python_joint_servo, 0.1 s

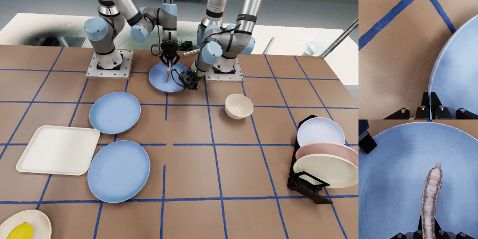R joints 163 -83 141 -155 -113 71, 82 12 51, 39 0 -92, 0 -100 0, 6. L joints -103 -86 -147 -47 72 30, 205 105 37, -24 -27 -93, -62 -70 36, 4. Camera 813 17 707, -50 6 -87, 2 100 6
right.servo_j([2.846, -1.446, 2.460, -2.706, -1.966, 1.243])
right.gripper.move(0.006)
left.servo_j([-1.792, -1.497, -2.569, -0.820, 1.249, 0.530])
left.gripper.move(0.004)

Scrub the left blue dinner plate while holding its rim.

right.servo_j([2.797, -1.481, 2.509, -2.739, -1.957, 1.190])
right.gripper.move(0.000)
left.gripper.move(0.000)
